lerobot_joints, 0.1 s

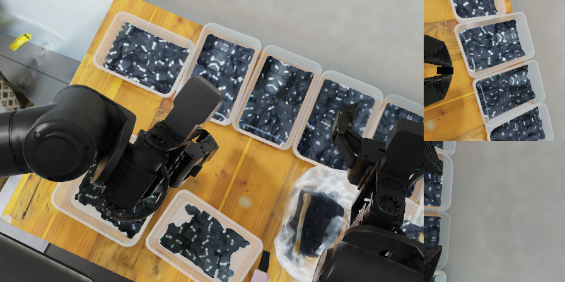R joints 9 -11 3 -100 -7 29 3, 501 -240 129, 83 10 -55, 14 -99 3, 95. L joints -9 24 -51 -110 73 43 67, 322 6 110, 46 -10 -88, -21 -98 1, 11. Camera 178 -88 960, 17 9 -98, 47 -88 0
{"right_j1.pos": 8.7, "right_j2.pos": -10.7, "right_j3.pos": 3.4, "right_j4.pos": -99.9, "right_j5.pos": -7.0, "right_j6.pos": 29.0, "right_j7.pos": 2.8, "right_grip.pos": 100, "left_j1.pos": -9.5, "left_j2.pos": 23.9, "left_j3.pos": -51.0, "left_j4.pos": -110.3, "left_j5.pos": 72.8, "left_j6.pos": 43.3, "left_j7.pos": 66.9, "left_grip.pos": 12}

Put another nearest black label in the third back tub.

{"right_j1.pos": 8.7, "right_j2.pos": -10.7, "right_j3.pos": 3.4, "right_j4.pos": -99.9, "right_j5.pos": -7.0, "right_j6.pos": 29.0, "right_j7.pos": 2.8, "right_grip.pos": 100, "left_j1.pos": -13.3, "left_j2.pos": 20.4, "left_j3.pos": -51.6, "left_j4.pos": -105.2, "left_j5.pos": 71.6, "left_j6.pos": 44.2, "left_j7.pos": 64.8, "left_grip.pos": 7}
